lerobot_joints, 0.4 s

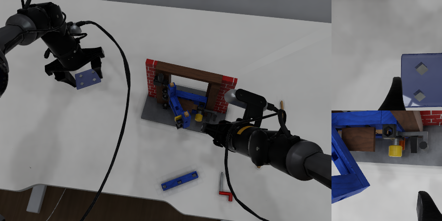R joints 33 99 -39 26 4 15, 292 -106 123, 39 29 -87, -5 -94 -34, 19. L joints -2 131 -90 -13 56 -16, 418 244 70, -7 -22 -97, 38 -91 18, 65. Camera 5 -17 886, 39 5 -92, 13 -99 0
{"right_j1.pos": 33.3, "right_j2.pos": 99.2, "right_j3.pos": -38.8, "right_j4.pos": 26.1, "right_j5.pos": 3.5, "right_j6.pos": 14.7, "right_grip.pos": 19, "left_j1.pos": -1.8, "left_j2.pos": 130.8, "left_j3.pos": -89.8, "left_j4.pos": -12.9, "left_j5.pos": 56.0, "left_j6.pos": -16.4, "left_grip.pos": 65}

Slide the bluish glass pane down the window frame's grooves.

{"right_j1.pos": 27.4, "right_j2.pos": 97.5, "right_j3.pos": -56.7, "right_j4.pos": 38.2, "right_j5.pos": 48.3, "right_j6.pos": 13.9, "right_grip.pos": 18, "left_j1.pos": -9.3, "left_j2.pos": 120.7, "left_j3.pos": -78.2, "left_j4.pos": -30.9, "left_j5.pos": 59.1, "left_j6.pos": -38.7, "left_grip.pos": 54}
